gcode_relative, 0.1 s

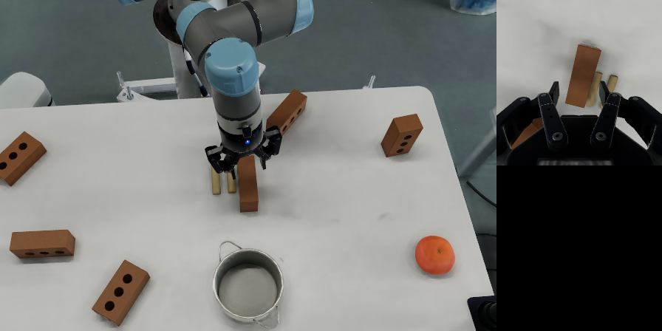R 417 318 92, 1 12 -99, 66 -75 -8, 59. Camera 842 485 973, -43 -17 -88, -40 92 2

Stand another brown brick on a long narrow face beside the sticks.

G91 G1 X0.0 Y0.0 Z0.0 A0.0 B0.0 C0.0 S58.8
